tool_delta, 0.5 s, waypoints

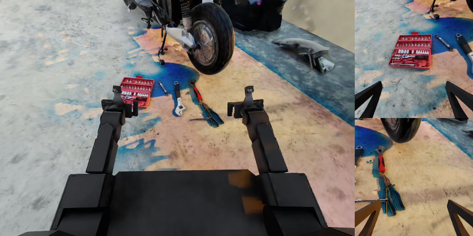R 302 525 383, 9 56 82, 99 -17 0, 99. L -256 519 384, -11 53 84, 99 16 3, 99. Base. Camera 785, 0 87 50, 100 0 0

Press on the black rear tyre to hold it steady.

R500500500500500500499 L500500500 B523508485
